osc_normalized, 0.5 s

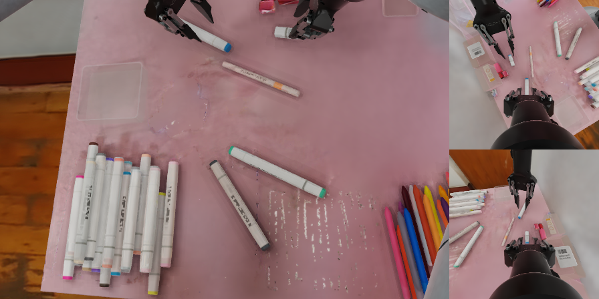R 575 -40 35, 9 53 -84, 99 -17 0, 35. L 576 104 39, -7 -16 -98, -87 48 -1, 35. Camera 152 -201 855, 26 29 -92, 8 -96 -28

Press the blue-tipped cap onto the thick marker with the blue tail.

[0.006, 0.050, -0.081, -0.001, -0.010, 0.001, 0.41, -0.008, -0.012, -0.084, 0.000, -0.017, 0.001, 0.29]
